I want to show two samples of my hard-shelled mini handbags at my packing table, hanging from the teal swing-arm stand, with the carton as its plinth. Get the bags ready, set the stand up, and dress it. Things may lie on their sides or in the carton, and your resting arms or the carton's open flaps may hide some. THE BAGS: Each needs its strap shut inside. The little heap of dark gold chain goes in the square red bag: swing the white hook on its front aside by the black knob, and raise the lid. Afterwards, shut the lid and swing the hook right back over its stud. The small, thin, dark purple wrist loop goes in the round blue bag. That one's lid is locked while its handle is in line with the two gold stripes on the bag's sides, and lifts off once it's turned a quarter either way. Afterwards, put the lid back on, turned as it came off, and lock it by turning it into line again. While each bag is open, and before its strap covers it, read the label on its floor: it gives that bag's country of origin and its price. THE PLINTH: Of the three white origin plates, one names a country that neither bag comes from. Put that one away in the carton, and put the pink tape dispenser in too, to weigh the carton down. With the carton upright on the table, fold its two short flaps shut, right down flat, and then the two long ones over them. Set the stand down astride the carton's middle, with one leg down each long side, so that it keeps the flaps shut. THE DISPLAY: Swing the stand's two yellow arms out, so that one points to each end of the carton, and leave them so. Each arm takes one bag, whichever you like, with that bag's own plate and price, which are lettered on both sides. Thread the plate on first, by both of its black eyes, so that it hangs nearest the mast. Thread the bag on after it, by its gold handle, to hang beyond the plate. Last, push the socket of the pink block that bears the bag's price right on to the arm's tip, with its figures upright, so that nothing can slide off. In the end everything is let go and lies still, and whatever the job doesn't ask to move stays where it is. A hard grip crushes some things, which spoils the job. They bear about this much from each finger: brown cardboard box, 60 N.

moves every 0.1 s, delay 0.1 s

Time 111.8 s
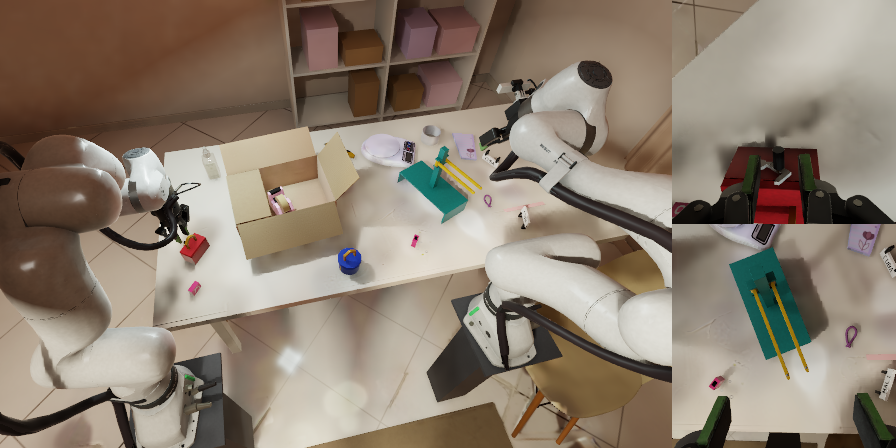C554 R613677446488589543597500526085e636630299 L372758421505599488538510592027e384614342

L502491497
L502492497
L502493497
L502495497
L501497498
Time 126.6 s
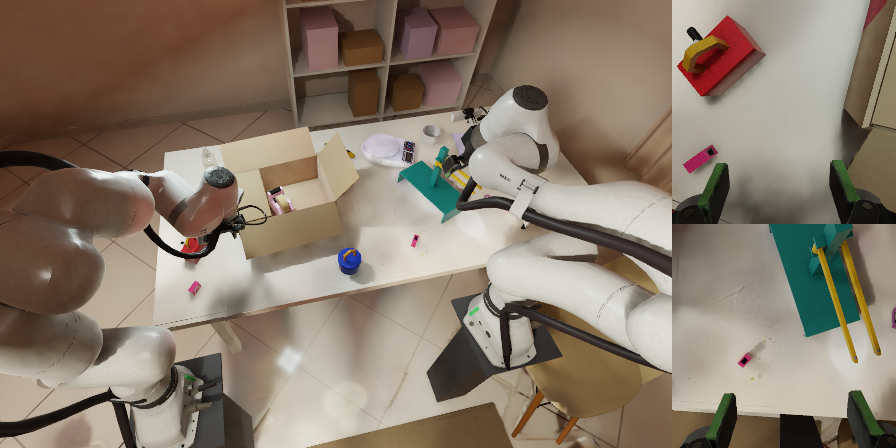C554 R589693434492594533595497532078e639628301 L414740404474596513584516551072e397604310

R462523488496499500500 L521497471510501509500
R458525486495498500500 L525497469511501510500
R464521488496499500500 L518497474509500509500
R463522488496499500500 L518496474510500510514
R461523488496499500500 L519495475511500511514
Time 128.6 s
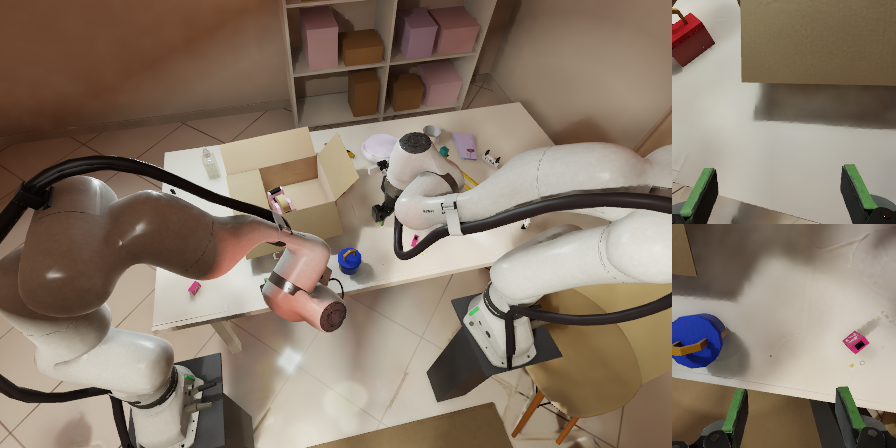C554 R542723414498599513590496544063e623607334 L463739375455564563587516546085e411610322

R459522487494500500500 L539520501510503502500
R456523487494499499500 L543521504512504503500
R463520490496499499500 L535519503510503503500
R462521491496499499500 L536522504511503502500
R461522492496499499500 L537522508512503502500
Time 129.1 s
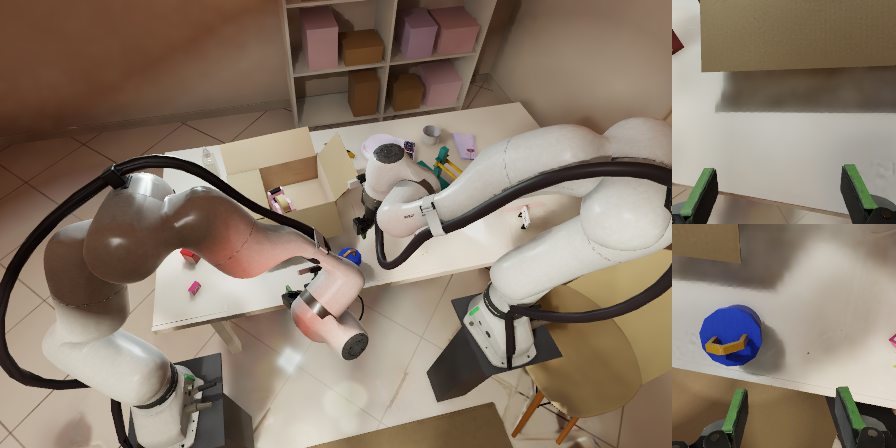C554 R529731407498600507589498546063e615605346 L478744372459556573590512541085e423620335

R458524491495499499500 L541523511514505502500
R464520493496500499500 L533521509512504502500
R469525495496500499500 L534522509512504502500
R474530497497500499500 L536523510513504502500
R477534497 L541523513515505501500
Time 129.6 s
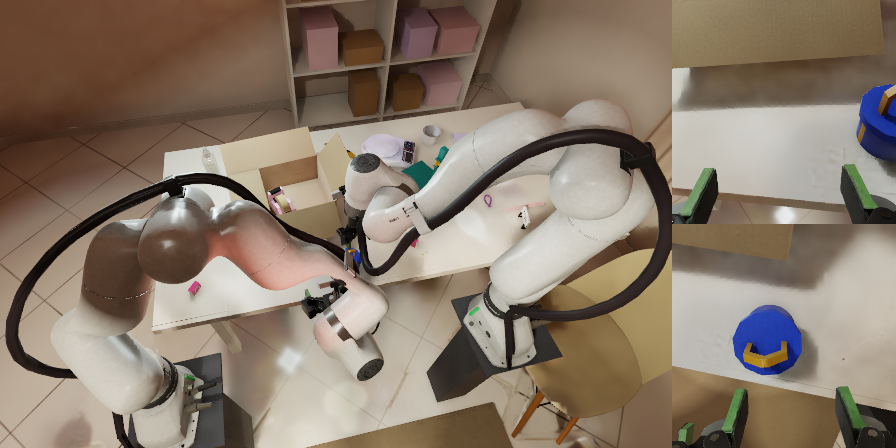C554 R518739403500600502587499548063e606605360 L492750373466546582593507535085e436631339

R481529498 L533521511513504501500
R485520499 L533522511514504502500
R489509500 L535523511515504502500
R492502503 L539523513517504502500
R495498504 L532521511514503502500
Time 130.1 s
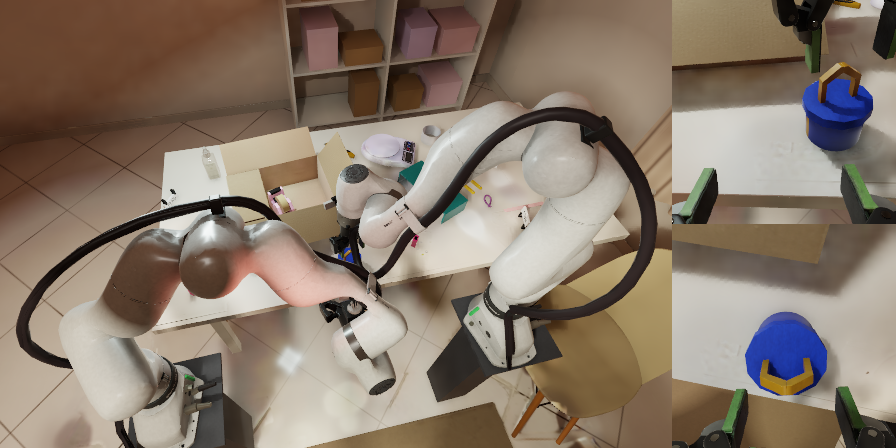C554 R514748401501600499587500549063e600608371 L506756374473534590596503528085e448643338

R497498504 L526523521513503502500
R498498504 L520522531513502502500
R499499503 L516521538512502502500
R499499502 L509517532510500502500
L501513528507500503500
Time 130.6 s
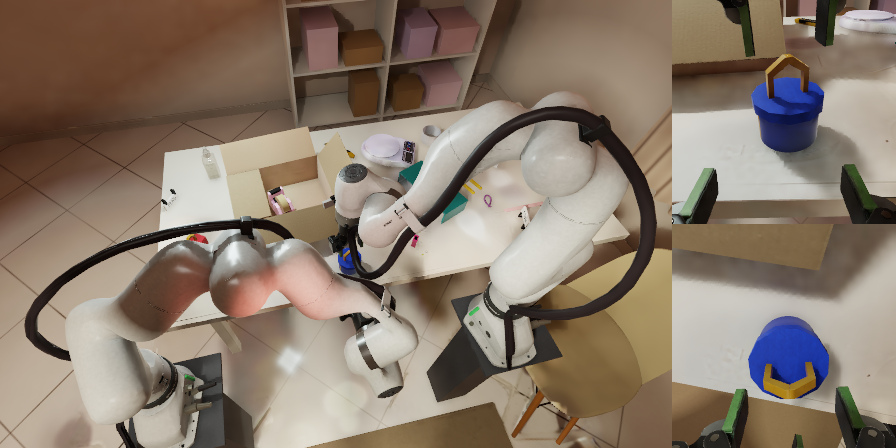C554 R513747402501600501588499548063e599608372 L517762381478523595597499523085e456655335

L497509525505500503500
L495506524505500503500
L494506523504500503500
L494507521503500503500
L494509520502501503500
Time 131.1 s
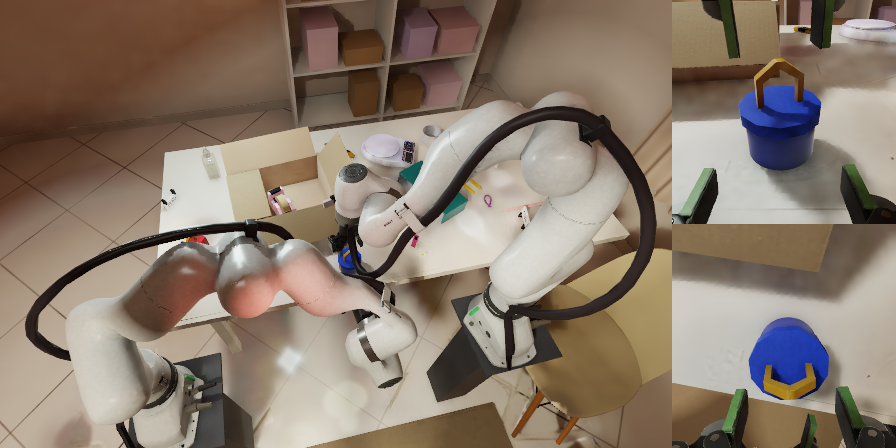C554 R513747403500600501588499548063e599608372 L517763387477519595597498524085e457658337

L494510519501501503500
L494511519501501503500
L493511519501501503500
L494510517501501503500
L495510514501501503500
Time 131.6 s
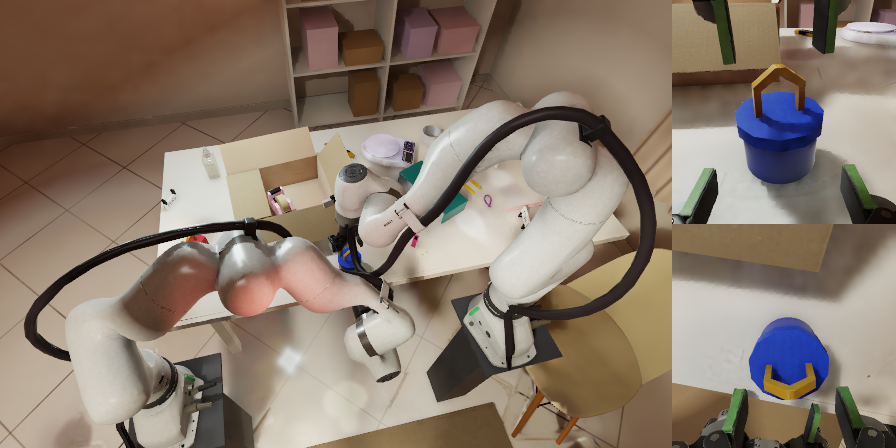C554 R513747403500600501588499548063e599608372 L516764391477519596597498524085e457658338

L496509511501501503500e499509508
L496509509501501503500e499508507
L496509508500501503500
L495509507500500503500
L495507506
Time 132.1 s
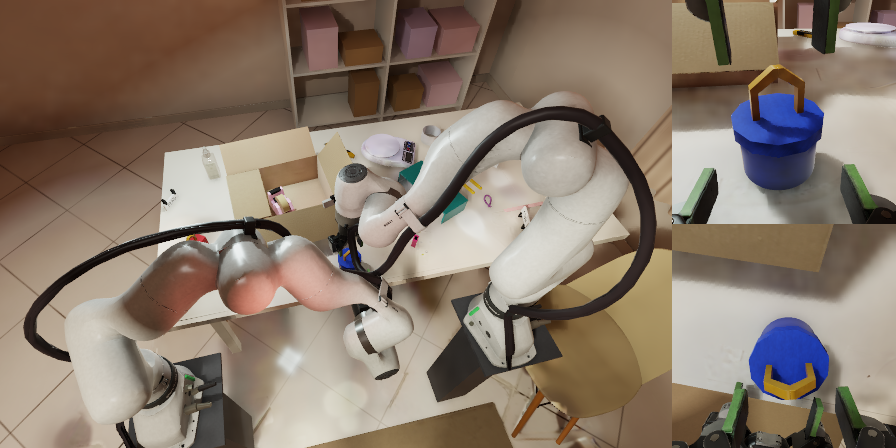C554 R513747403500600501588499548063e599608372 L516764393478518596597498523085e456659339

L497505504
L499502502
hold
L501497499
L501497498
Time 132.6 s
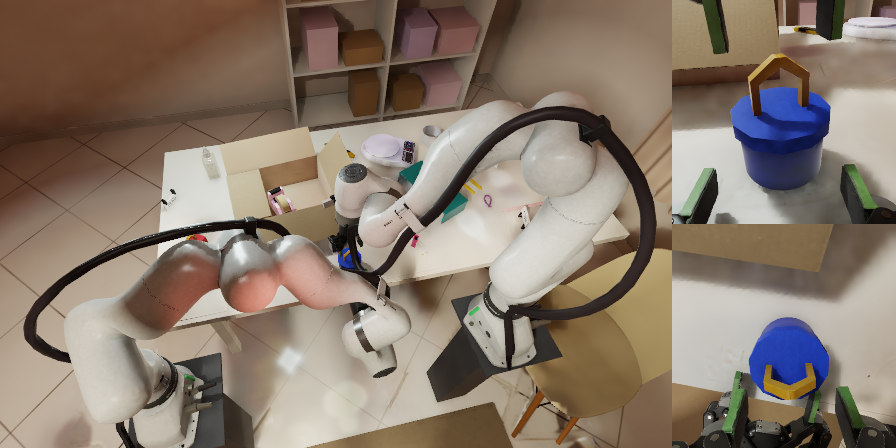C554 R513747403500600501588499548063e599608372 L515767395477518596597501523085e456661340

L500497499
L499498499
L498498500
hold
hold
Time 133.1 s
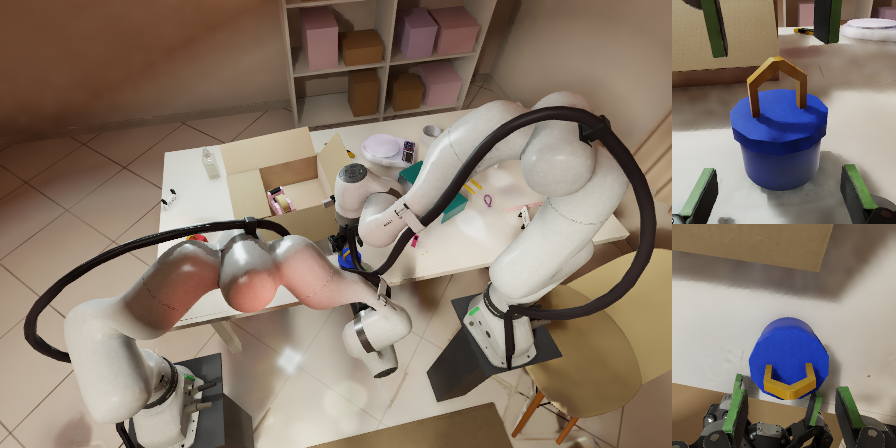C554 R513747403500600501588499548063e599608372 L515766394477518596597500523085e456661340

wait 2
R500508500499499500500
R500514499
R500519499499498500500
R500517500
R501516501
R501513502
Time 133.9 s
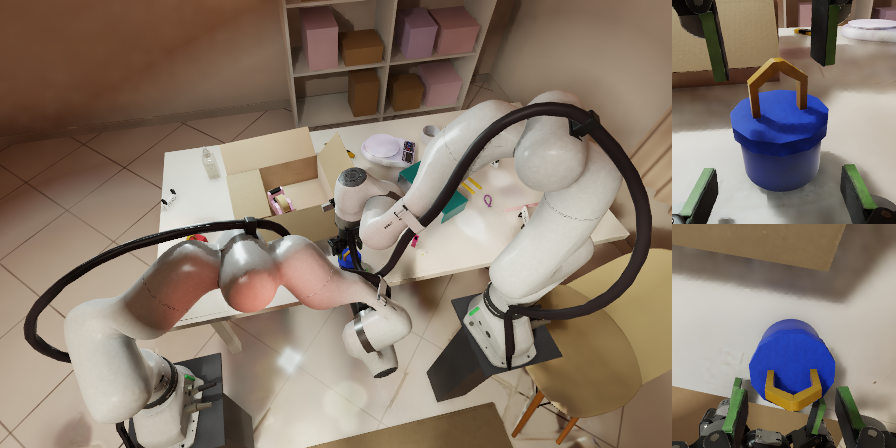C554 R512751402500600500587500550063e598610376 L515766394477518596597500523085e456661340

R501512502
R500511501
R500511501
R500511500
R500508500
